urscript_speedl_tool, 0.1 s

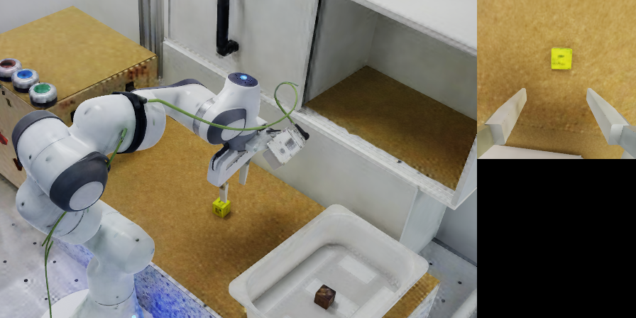R 55 1173 1286, -2 100 1, 56 0 83, 79. Camera 1284, 4 64 77, 100 -6 0

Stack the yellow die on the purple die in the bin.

speedl(in_tool([0.049, 0.015, 0.050, 0.00, 0.00, 0.00]), a=5)
rq_move(0)
